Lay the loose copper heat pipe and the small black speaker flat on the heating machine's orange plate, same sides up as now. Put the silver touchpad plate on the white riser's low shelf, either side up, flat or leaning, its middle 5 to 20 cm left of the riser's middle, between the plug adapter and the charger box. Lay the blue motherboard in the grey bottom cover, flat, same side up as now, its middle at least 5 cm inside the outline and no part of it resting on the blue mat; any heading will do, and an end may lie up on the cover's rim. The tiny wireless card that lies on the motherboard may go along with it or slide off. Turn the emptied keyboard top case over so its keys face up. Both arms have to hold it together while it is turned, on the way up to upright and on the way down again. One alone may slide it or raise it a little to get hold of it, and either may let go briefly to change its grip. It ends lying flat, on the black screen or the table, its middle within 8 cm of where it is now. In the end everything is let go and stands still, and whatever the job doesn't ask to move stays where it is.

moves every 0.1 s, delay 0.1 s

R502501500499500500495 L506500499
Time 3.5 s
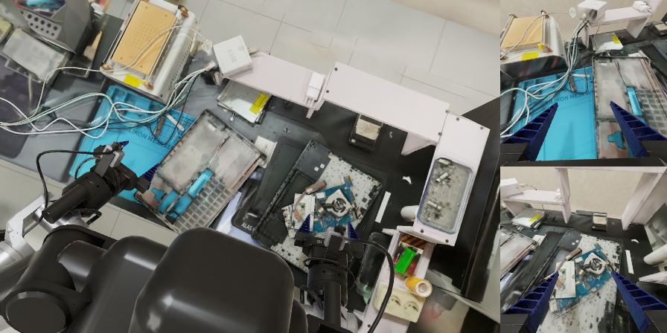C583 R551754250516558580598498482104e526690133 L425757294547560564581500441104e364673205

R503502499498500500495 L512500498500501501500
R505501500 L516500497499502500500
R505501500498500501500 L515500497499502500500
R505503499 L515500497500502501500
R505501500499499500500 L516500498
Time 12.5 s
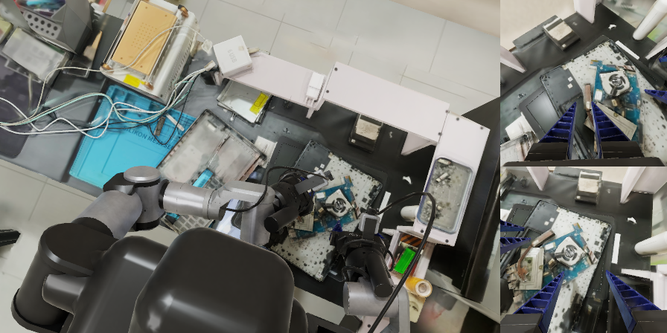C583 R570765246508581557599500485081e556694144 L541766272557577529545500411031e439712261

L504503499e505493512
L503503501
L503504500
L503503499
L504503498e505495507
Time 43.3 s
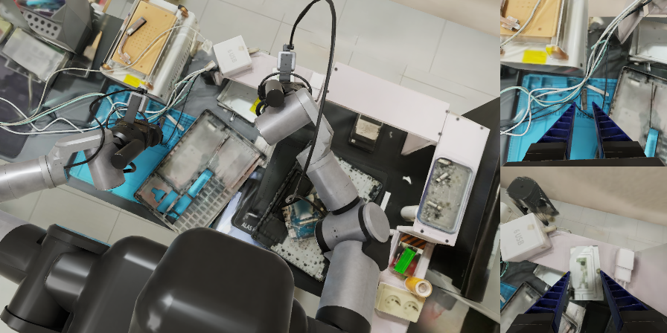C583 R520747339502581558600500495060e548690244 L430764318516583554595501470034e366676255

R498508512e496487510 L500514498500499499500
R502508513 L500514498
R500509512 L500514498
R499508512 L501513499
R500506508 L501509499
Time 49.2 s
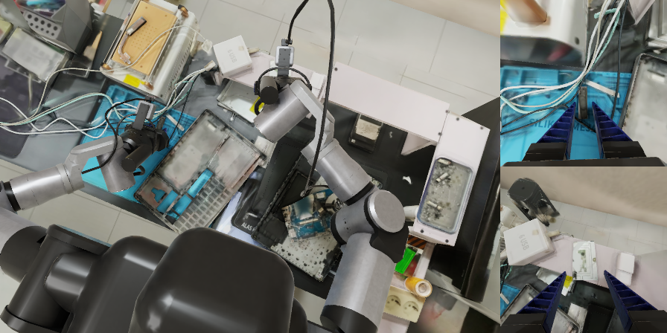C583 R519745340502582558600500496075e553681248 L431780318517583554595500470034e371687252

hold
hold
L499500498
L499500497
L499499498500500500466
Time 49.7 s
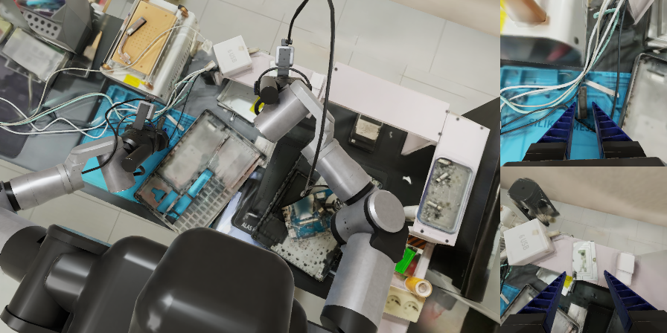C583 R519745340502582558600500496075e553681248 L431780317517583554595500470034e371687252

L499499500500500500466
L499500500500500500481
L499500500500500500485
L499500501500500500485
L499500501500500500485
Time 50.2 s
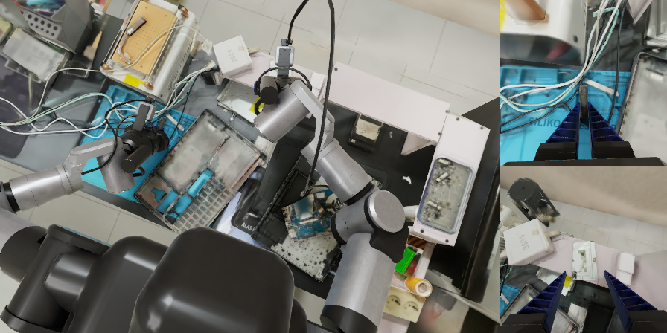C583 R519745340502582558600500496075e553681248 L431780317517583554595500470017e370687252

L500494497
L500489494
L501480493
L500473493
L501482496
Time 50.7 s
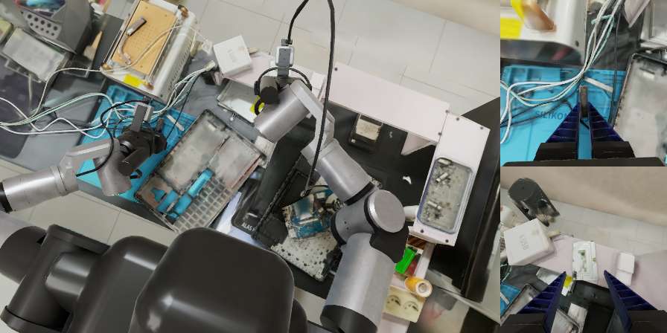C583 R519745340502582558600500496075e553681248 L430772315517583553595500470017e368684252

L502495498
hold
hold
hold
R501500495 L500494501
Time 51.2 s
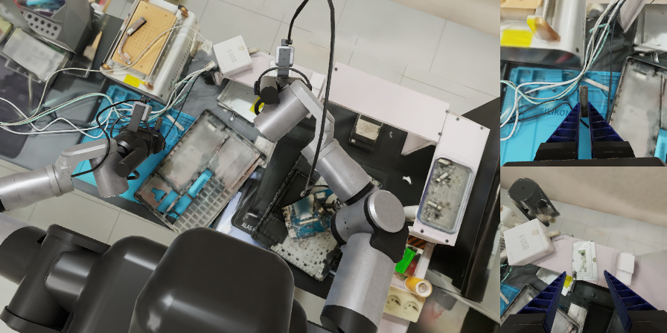C583 R519745340502582558600500496075e553681248 L430771314517583554595500470017e367681252

R501500489 L500488501
R503501486 L499484503
R502501486 L499485503
R502501486 L499485503
R501501486 L499485502
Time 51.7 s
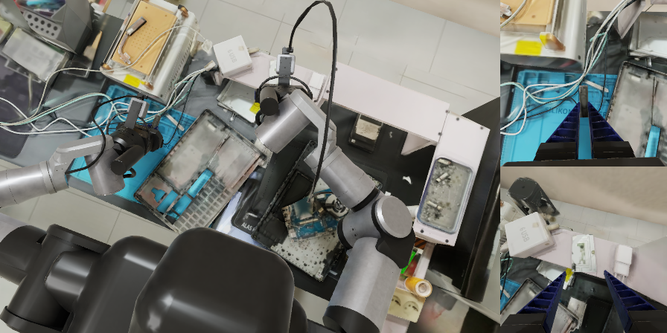C583 R519745334502581558600501495075e557683246 L430765315517583553595500470017e366676253

R501502486 L499485502
R502502486 L499485503
R502501492 L500491502
R502501492499498499500 L500491503
R502501488499497499500 L499488504500501500490
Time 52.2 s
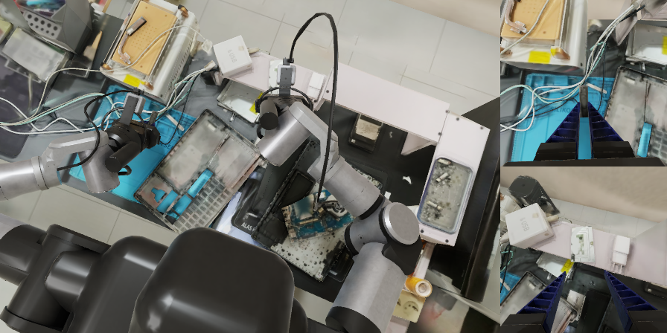C583 R519745329502582558600501496075e561684242 L429759316517583553595500470017e364671255

R503502485499497499500 L499485506
R502502485499497500500 L500485506
R502502486499497500500 L501485506
R503502486499496499500 L501484506
R502502485499496499500 L500484506
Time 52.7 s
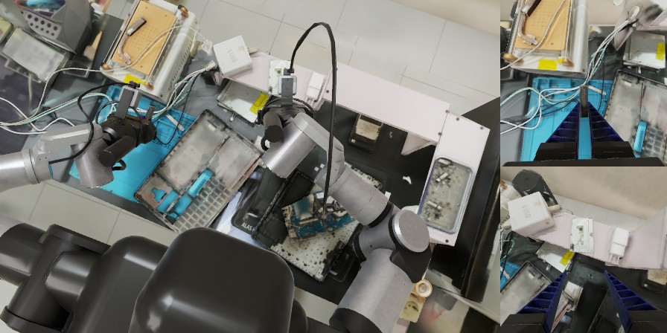C583 R520745321499582557600500502075e566685238 L429751318517583553595500469017e364664258

R502502486499497500500 L500485506
R503503486499497500500 L501489509501501500490
R506503487499496499500 L502491513
R505503486499496499500 L500491515
R505502487499497500500e508504488 L500491515
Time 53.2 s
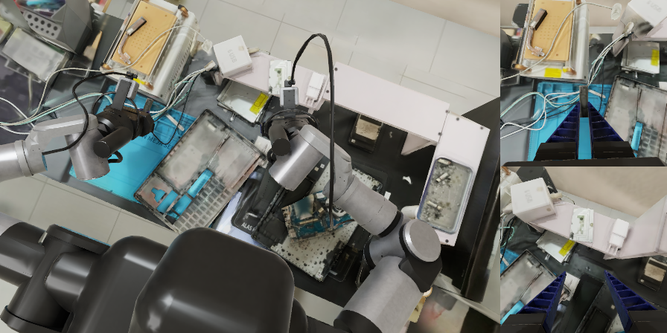C583 R522746315497583556600499508075e570685234 L429747322517583553595500469017e364659260

R505503486499496500500e508504488 L500492515
R506503487499497500500 L500492515500501500490
R505502487499497500500 L500491515
R504502488499496500500 L500491514
R506502488499496500500 L501495514e502505502
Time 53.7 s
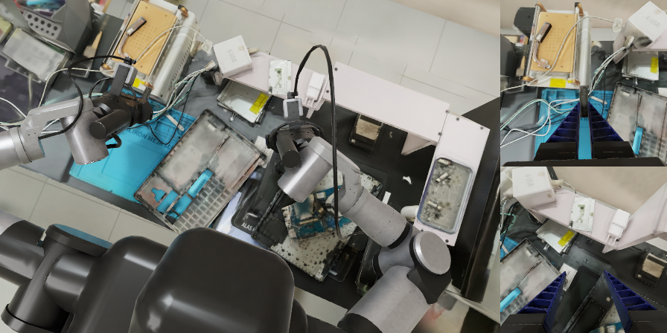C583 R524747308493584554599499514075e575686229 L429743328518583552595500468016e365657262

R507502488499497500500 L501497516e502508503
R508503489499497499500 L501498516
R507503489499496499500 L500498516
R507503488499496500500 L500500515500501500490
R508503487499497500500 L501499516
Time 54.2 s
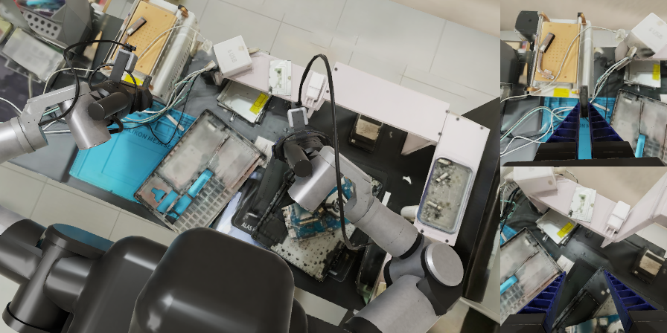C583 R528749302490585552598499521075e580684223 L429742336518583553594501467016e367660265

R508503488499497500500 L502499515
R507503489500496500500 L501499515
R508503489500497500500 L501500515
R508503489499497500500 L501500515
R508503489499496499500 L501500515
